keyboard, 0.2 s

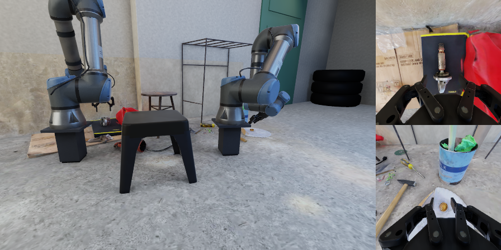R 479 344 1352, -38 69 62, 85 0 52, 47. L -605 259 1330, -9 99 8, 86 3 51, 84. Camera 416, 0 26 97, 100 0 0

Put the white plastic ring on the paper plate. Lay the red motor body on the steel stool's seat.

R> a28 r14 s3 k3 q1 l3 L> d26 r8 s43 q5 l1
